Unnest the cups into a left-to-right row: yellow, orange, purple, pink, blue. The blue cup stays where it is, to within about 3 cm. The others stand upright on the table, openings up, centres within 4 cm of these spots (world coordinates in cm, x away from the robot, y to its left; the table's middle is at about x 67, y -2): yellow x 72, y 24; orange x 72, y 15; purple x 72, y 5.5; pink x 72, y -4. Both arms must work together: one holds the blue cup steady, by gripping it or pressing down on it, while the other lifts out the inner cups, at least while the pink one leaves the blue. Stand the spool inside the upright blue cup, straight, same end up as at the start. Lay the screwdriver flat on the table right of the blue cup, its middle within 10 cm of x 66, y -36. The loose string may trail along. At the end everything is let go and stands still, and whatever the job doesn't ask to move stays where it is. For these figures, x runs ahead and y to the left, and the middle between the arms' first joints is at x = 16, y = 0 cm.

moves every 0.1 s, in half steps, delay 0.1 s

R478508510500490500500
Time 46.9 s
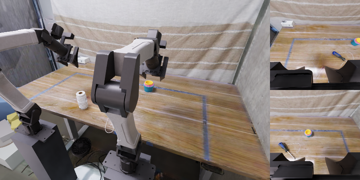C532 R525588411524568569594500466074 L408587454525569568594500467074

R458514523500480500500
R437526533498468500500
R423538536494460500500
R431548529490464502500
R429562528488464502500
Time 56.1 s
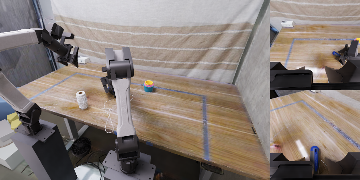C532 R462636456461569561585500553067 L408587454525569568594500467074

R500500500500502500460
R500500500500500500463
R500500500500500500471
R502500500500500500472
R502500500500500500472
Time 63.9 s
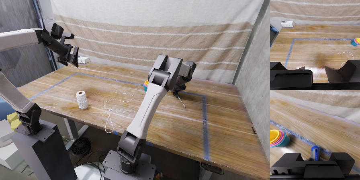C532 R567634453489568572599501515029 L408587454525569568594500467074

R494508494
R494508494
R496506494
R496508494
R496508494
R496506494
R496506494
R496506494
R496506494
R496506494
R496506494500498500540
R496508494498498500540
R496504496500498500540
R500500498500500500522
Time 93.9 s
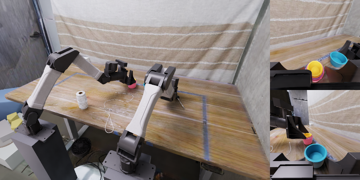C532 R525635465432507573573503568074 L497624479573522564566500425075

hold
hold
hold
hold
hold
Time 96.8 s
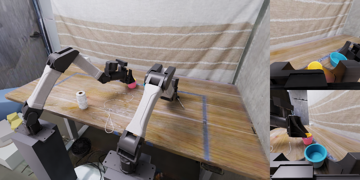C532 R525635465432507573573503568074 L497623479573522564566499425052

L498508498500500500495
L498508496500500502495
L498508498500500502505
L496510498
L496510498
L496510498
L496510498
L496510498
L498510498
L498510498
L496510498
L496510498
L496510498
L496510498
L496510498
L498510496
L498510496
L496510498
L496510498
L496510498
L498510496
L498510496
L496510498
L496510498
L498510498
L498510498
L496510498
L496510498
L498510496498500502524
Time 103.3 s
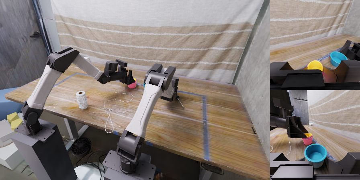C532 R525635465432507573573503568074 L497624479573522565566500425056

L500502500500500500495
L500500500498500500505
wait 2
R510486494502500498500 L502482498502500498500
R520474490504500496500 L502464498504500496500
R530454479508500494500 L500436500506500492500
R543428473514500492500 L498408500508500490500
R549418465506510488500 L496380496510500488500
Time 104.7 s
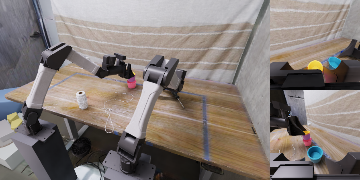C532 R532622457438515577578507562074 L495612478573519565566500425056

R537444457485532476500 L415460546504482494500
R533448463487530476500 L423456540506482494500
R527448457484530478500 L435468531506486494500
R523448448476532479500 L443484525504486494500
R519460456482528482500 L458484519504490494500
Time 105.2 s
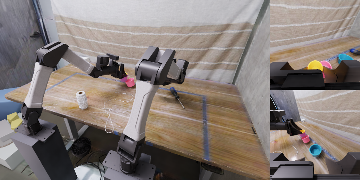C532 R535612448452532582587508548074 L481616485566522572573500432056

R523454461486526478500 L470486515504494494500
R517464462484524482500 L484484512506496494500
R513468462484522486500 L488490512506498494500
R515462470488520484500 L488498510504498496500
R514466480494514486500 L490500510
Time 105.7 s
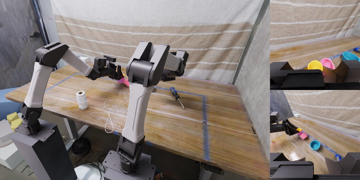C532 R537604440466546582594507534074 L476619486564522574575500434056

R514472492500510488500 L492510508
R512476500502506490500 L496512508
R508478500502504492500 L496512506
R506478500504502492500 L494512506
R504478500504502494500 L496508506500498498500
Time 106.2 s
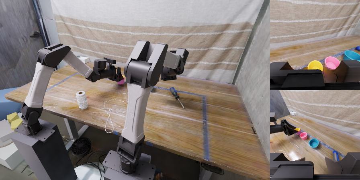C532 R538603439471549582595505530074 L476622487564522574576500435056

R504478500504502494500 L496506508
R504478500504502494500 L496506508
R502478500504502494500 L496500508
R504478500504502494500 L496494508
R504478500504502494500 L496492506
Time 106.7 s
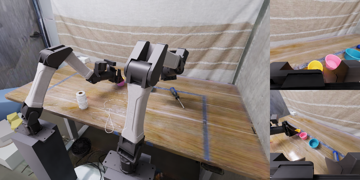C532 R538603439471549582595505530074 L476625487564523574576500435056

R504478500504502494500 L496492506
R502478500504502494500 L496492506
R504478500504502494500 L496492508
R502480500504500494500 L496492508
R502482500 L496492506
R502482500 L496492506
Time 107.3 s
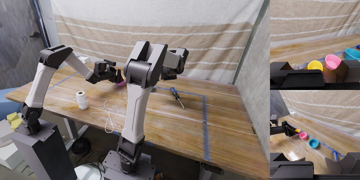C532 R538603439472549582595505530074 L476625487564523574576500435056

R502482500 L496492506
R502482500 L496492506
R502482500 L496492506
R502482500 L496492506
R502484500 L498494504
R502488500 L500494502
R500496500 L502494502
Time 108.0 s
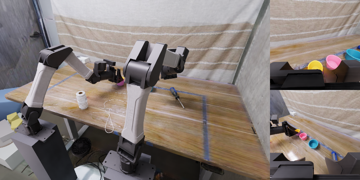C532 R539601439473548583595502530074 L475625487563522574576500435056

L502494502
L502494502
L502494500
L502494500
L500496502
L500494502
L502496500
L500496500
L500496500
L500496500
hold
L500494502
L502494502
L502492502502500500519
L502492502502500500519
L502492502502500500512
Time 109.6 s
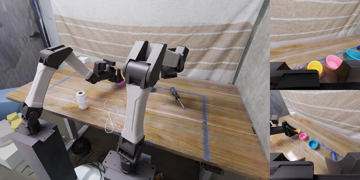C532 R539600439473548583595502530074 L475625487563522574576500435069

L502492502
L502492502
L502492502
L502494502
L502494502
L502492502
L502492502
L502494502
L502494502
L502494502
L502494502
L502494502
L502494502
L502494502
L502494502
L502494502
L502494500
L502494502
L502494500
L502494500
L502494502
L502494500
L502494500
L502494502
L502494500
L502494500
L502494500
L502494500
L502490502
L502488502502502498500
L502488502
L502488502
L502488502
L502488502
L502492502
L502496502
L500496502
hold
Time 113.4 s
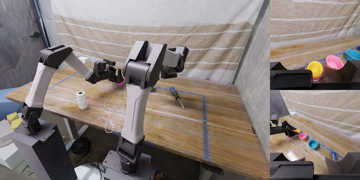C532 R539600439473548583595502530074 L475624487563521574576500435074

hold
hold
L500500500498500500495
L500500500498500500495
L500500500500500500490
L500500500500500500490
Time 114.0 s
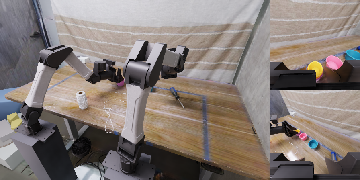C532 R539600439473548583595502530074 L475624488564521574576500435066

L500500500498500500490
L500500500498500500490
L500500500500500500495
L502498500500500500490
L500500500498500500495
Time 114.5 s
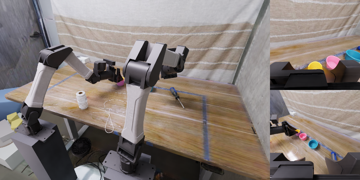C532 R539600439473548583595502530074 L475624488564521574576500435052

L500500500498500500495
L502500500500500500495
L500500500500500500505
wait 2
L502482500502500498500
L502464500504500496500
L500436498506500494500
L500408498510500492500
L498380496514500490500
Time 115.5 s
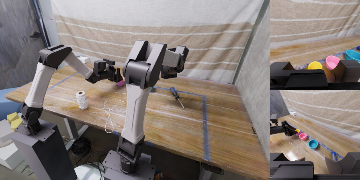C532 R539600439473549583595502530074 L475622487564521574576500435051

L494372492514500488500
L468408509508494492500
L445448525504488496500
L451482525500488500500
L442510523494486502500
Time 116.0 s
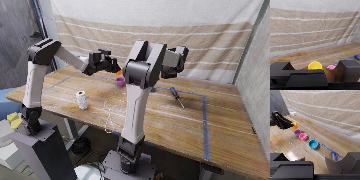C532 R539600439473549583595502530074 L470605490562512578578500438051

L438520515492486504500
L432524515492484504500
L428544514490484506500
L434554509490486506500
L454546501492490504500
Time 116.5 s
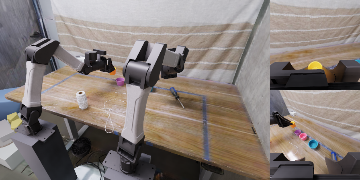C532 R539600439473549583595502530074 L459609496555516582583500445051

L470552497492494504500
L480562494492496504500
L482574492490498504500
L482578490488498506500
L486584488486498508500
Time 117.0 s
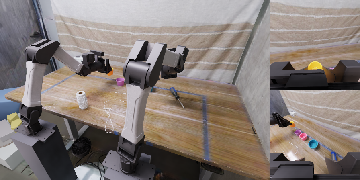C532 R539600439473549583595502530074 L454611498552514584585500447051

L490576486486498506500
L492572486488500506500
L492570486488500506500
L492572484488500506500
L492572484488500506500
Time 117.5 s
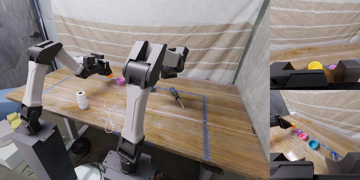C532 R539600439473549583595502530074 L454616498552516584585500448051

L492572484488500506500
L492566484488500506500
L492558484488500506500
L492552484488500506500
L492550486490500506500
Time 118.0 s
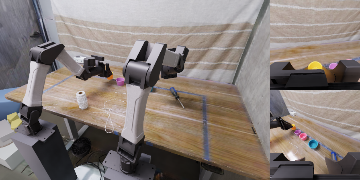C532 R539600439473549583595502530074 L454619498552516584585500448051

L492550486490500506500
L492550484490500506500
L492550486490500506500
L492550486490500506500
L492550486490500506500
L494550484490500506500
L492550484490500506500
L494544486490500504500
L496534490492500504500
L496532490494500504500
L496530490494500504500
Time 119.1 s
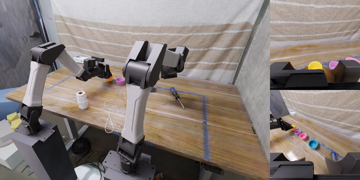C532 R539600439473549583595502530074 L453621497551518584585500448051

L496530490494500504500
L496530490492500502500
L496530490492500502500
L496530490494500502500
L496530490494500504500
L496530490494500504500
L496532490492500504500
L496532490492500504500
L496532490492500502500
L496530490494500502500
L496530490492500504500
L494542486490500504500
L492550484488500506500
L490558482488500506500
L492554482488500506500
L492548484490500506500
L494536488492500504500
L494532488492500504500
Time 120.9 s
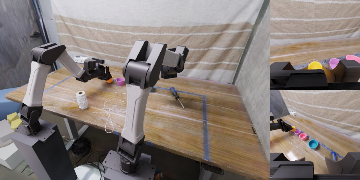C532 R539600439473549583595502530074 L453624496551521583585500448051

L494532488492500504500
L498518494496500502500
L500504498498500500500
L500504498
L500504498
L500504498
L500504498
L500504498
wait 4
L500500500500500500524
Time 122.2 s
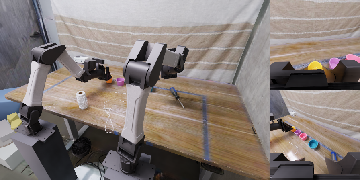C532 R539600439473549583595502530074 L453625496551522583585500448051

L500500500500500500524
L500500500500500500515
hold
hold
hold
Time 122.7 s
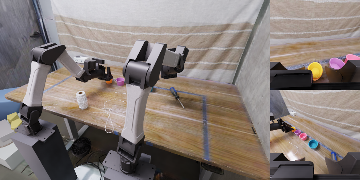C532 R539600439473549583595502530074 L453625496551522583585500448074

hold
L500500500500500500495
L500500500500500500495
L500500500500500500490
L500500500500500500490
L500500500500500500490
L500500500500500500490
